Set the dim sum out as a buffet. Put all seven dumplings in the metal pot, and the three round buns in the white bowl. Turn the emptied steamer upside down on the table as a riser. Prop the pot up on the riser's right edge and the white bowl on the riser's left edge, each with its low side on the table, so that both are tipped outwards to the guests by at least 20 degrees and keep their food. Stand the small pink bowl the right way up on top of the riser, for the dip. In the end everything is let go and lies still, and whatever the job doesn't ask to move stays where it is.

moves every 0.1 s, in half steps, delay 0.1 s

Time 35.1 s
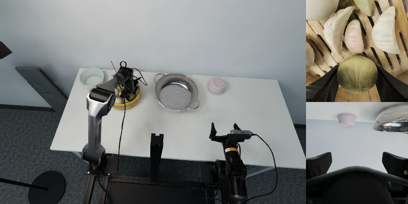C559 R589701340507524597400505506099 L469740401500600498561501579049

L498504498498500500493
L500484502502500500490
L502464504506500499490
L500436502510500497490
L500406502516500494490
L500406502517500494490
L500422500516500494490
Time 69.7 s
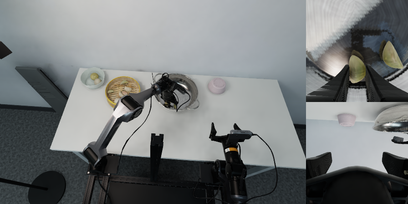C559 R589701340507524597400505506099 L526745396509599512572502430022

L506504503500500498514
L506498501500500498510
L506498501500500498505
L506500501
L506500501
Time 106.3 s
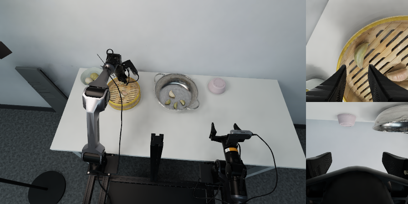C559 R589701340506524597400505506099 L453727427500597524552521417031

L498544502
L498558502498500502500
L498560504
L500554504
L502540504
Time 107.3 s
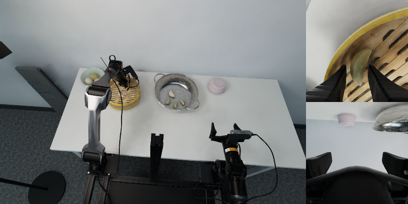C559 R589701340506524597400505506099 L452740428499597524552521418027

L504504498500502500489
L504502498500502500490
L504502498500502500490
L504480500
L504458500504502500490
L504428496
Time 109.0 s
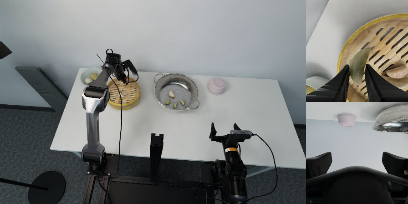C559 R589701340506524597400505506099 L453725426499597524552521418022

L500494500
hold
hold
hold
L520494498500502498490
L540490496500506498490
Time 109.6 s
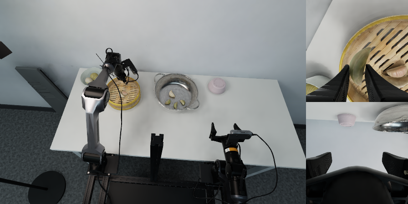C559 R589701340506524597400505506099 L453724427499597525552522418022

L583482489503510494490
L619478486505514491490
L647490481505516489490
L661502481505516487490
L665506481505516485490
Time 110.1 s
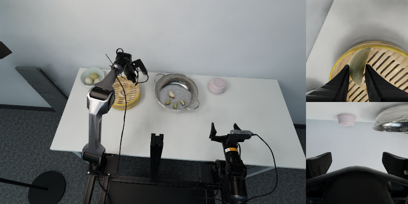C559 R589701340506524597400505506099 L472721424504596527545522414022

L665508483507516485490
L663512483507516485490
L663512483507516485490
L653526484507516487490
L641538485505514487490
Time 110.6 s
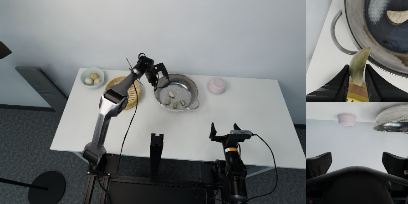C559 R589701340506524597400505506099 L505721420515594530535524409022

L606564493501510492490
L574582500498506496490
L543590506
L523592510496500500490
L513580511
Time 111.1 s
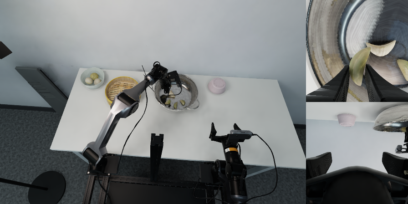C559 R589701340506524597400505506099 L523735418519594529528523407022

L511572509
L509552507
L507540505500498496490
L504530502
L504522500
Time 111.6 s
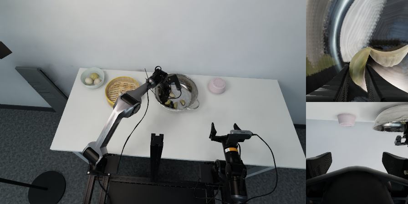C559 R589701340506524597400505506099 L524744420519594529529523407022

L506508499500498496514
L506496501502500496510
L506498501502500496505
L506500499
L504502500
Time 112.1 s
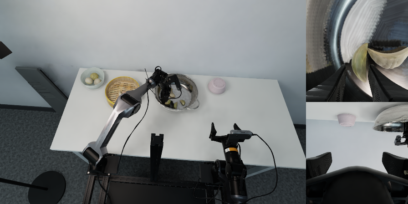C559 R589701340506524597400505506099 L524744421520593530529524407032

L504504498
L504504498
L504504500
L504504500
hold
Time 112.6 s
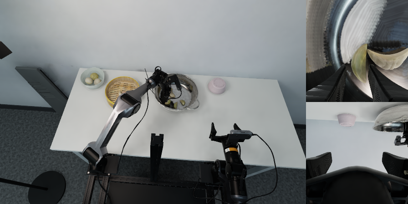C559 R589701340506524597400505506099 L525744421521593530530523407032

hold
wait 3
L500476500
L500450500502500498500
L489416493
L481390488502498500500
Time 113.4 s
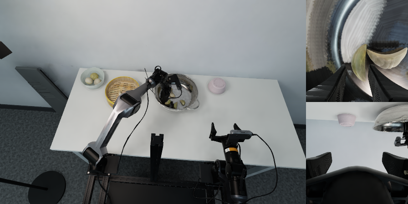C559 R589701340506524597400505506099 L525741420522593530530523407032

L450386481500492502504
L417398476494488505500
L375434477491482507510
L347466478487478509508
L335492475483476512510
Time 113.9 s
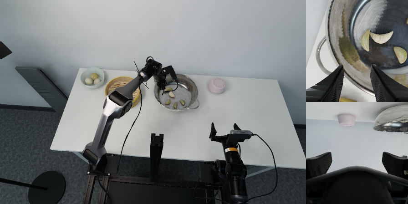C559 R589701340506524597400505506099 L512720416519593530535522409040

L335502475483476510507
L336502473485476510510
L336502471485478510508
L338504472487478509510
L340506472485478510507
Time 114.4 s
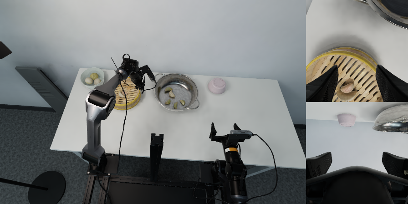C559 R589701340506524597400505506099 L478720410508597522549515414056

L367522474481482510507
L391536475479486510505
L434540481481492508500
L462540486483498506500
L481530490486500505500
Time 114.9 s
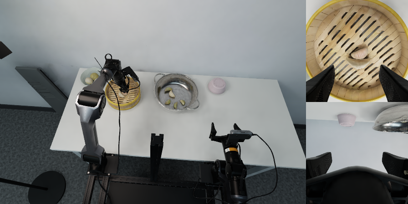C559 R589701340506524597400505506099 L456723407502599514558510419065

L489520491490500503500
L491510495
L490506497
L490506497
L492506497
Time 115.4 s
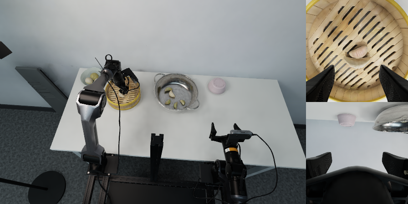C559 R589701340506524597400505506099 L455726406501599510558508419065

L494504499
L496502500
hold
hold
hold
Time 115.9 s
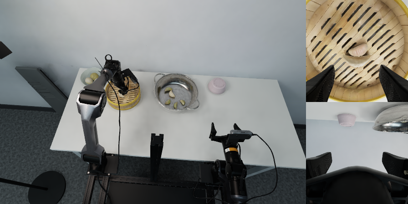C559 R589701340506524597400505506099 L454726405501600509558507419065

hold
L496514500498500502500
L494528503496500502500
L492548503492500503500
L492560505490500501500
L494558505492500501500
L499552506494500501500
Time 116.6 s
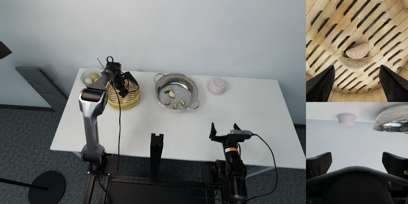C559 R589701340506524597400505506099 L453734405499600502558502418065

L501538506
L503528506
L503516506
L502508504
L502506500500500500479
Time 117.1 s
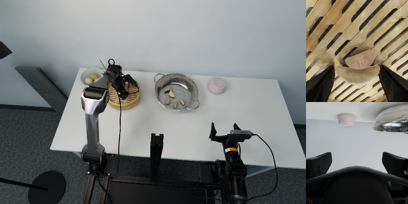C559 R589701340506524597400505506099 L452741405498600500558501418065

L502506500500500500479
L502504500500500500488
L502504500500500500489
L502504500500500500489
L502484502504500500490
L502464504506500497490
L502432500512500497490
L502404498518500496490
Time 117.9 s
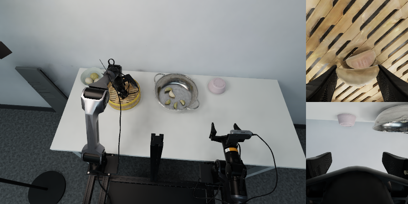C559 R589701340506524597400505506099 L452739406499600502558502418056

L502406496518500496490
L499424494514500497490
L499458492508500497490
L499480490
L499490492
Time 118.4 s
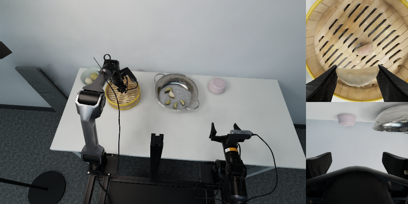C559 R589701340506524597400505506099 L453725407500599513557510419056

L499492492
L499492494
L499490494
L502492496
L502496498
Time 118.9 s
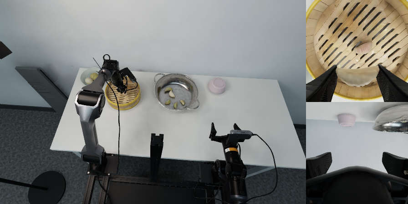C559 R589701340506524597400505506099 L452724406501599513557510419056

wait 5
L522492502502500498490
L547484503504502496490
L593478506509502489490
L636474512514504484490
L666480515516504480490
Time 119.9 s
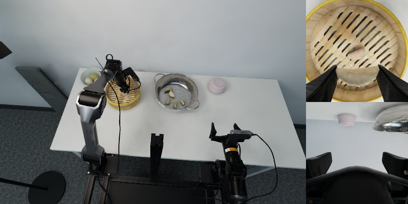C559 R589701340506524597400505506099 L460723406504599514557509418056

L679488518518502478490
L683496519520502476490
L685502517518502476490
L685498517520502476490
L685496517520502476490
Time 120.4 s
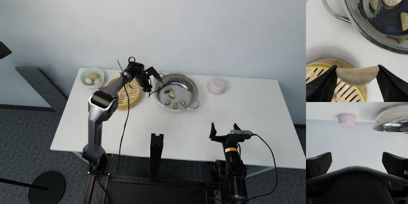C559 R589701340506524597400505506099 L496721407518596523555510417056

L685496517520502476490
L685498517520502476490
L679506516520502476490
L673516516520502478490
L642538515516502482490
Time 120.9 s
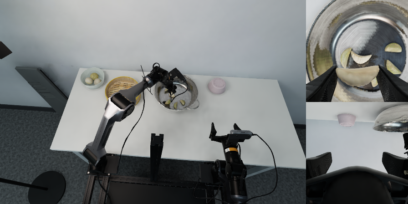C559 R589701340506524597400505506099 L533723409533589533554511417056

L612556517513500487490
L572574517507500493490
L544582520
L528574519502498500490
L524560518
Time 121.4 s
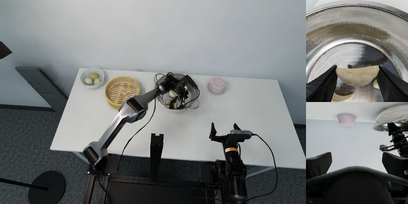C559 R589701340506524597400505506099 L550739411537586535554511416056

L520538514502500500490
L515524510
L511510507
L510502503
L510492503504500500514
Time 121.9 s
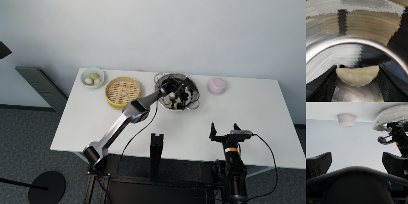C559 R589701340506524597400505506099 L551746413536586535554511417056

L510486503504500498510
L508486503504500498505
L508490501
L508490501
L508492501
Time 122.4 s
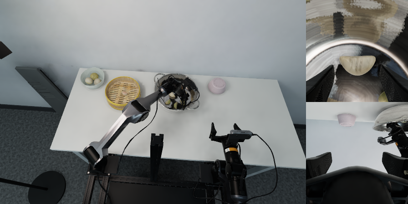C559 R589701340506524597400505506099 L551746413536586535554511417066

L508492501
L508492501
L506492503
L506492503
L506494501
L506494501
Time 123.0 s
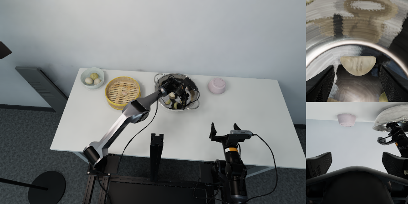C559 R589701340506524597400505506099 L552745414536586536554512417066

L504496500
L502496502
hold
hold
hold
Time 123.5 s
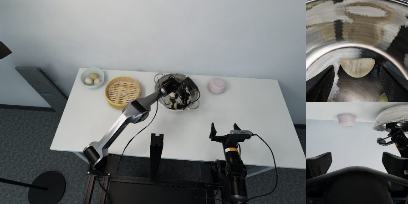C559 R589701340506524597400505506099 L552745414537585536554512417066

L496480496502500500500
L493456495504500498500
L485424490504498496500
L476402486503494494500
L446404485493476493500
L418412488487458491500
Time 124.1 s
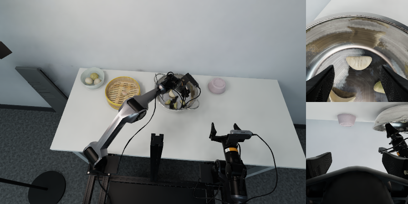C559 R589701340506524597400505506099 L550731412539584539556512418066

L383444492477436490492
L353472499471422489492
L337498501467412487492
L335510501467410487495
L337512499469410487493
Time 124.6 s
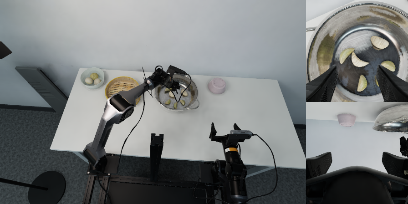C559 R589701340506524597400505506099 L526719409526587541588496453056

L337510497469410487495
L337512495469410487493
L334514491467410487495
L334514487467410487493
L336514485464410486495
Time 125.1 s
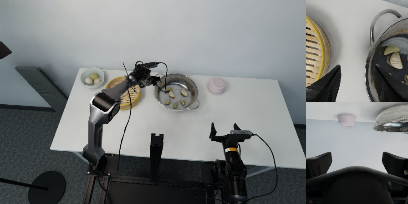C559 R589701340506524597400505506099 L494719409510593535597483516045

L341516482464412486493
L345516482464414486495
L371530481465428490495
L396544483467440491500
L440548486474464497500
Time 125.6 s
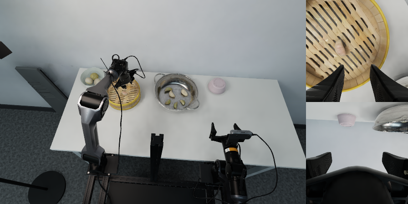C559 R589701340506524597400505506099 L464720409502598519569484570036

L469548489478480498500
L489532491486492499500
L495520490490496499500
L495512492492498499500
L495512492494498499500
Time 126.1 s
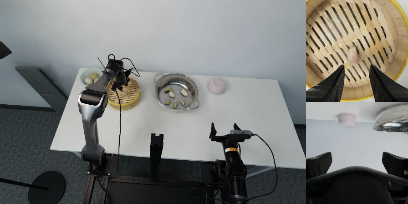C559 R589701340506524597400505506099 L459725408501599511560490579036

L495512492494498499500
L495512492494498501500
L495512490494498501500
L497510492
L498506496
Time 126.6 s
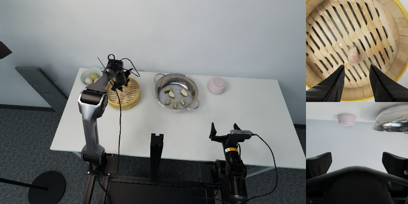C559 R589701340506524597400505506099 L459726408502599510560491580036

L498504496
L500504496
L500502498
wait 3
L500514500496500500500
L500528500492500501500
